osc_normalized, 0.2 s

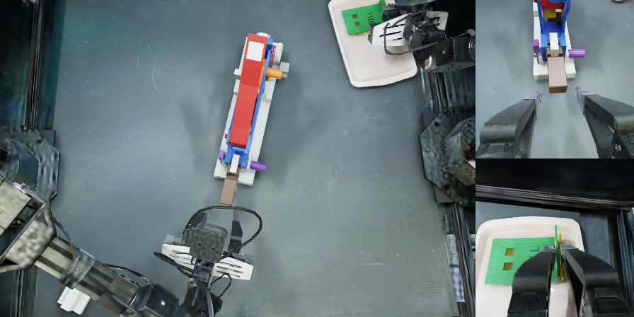R 326 -329 44, 85 14 -50, 16 -99 0, 2. L -105 38 91, 84 -25 -48, -28 -96 2, 35. Camera -199 8 874, 24 0 -97, -4 -100 -1

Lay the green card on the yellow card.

[-0.001, -0.004, -0.003, 0.000, -0.003, -0.002, 1.00, 0.000, 0.000, 0.000, 0.000, 0.000, 0.000, -0.14]
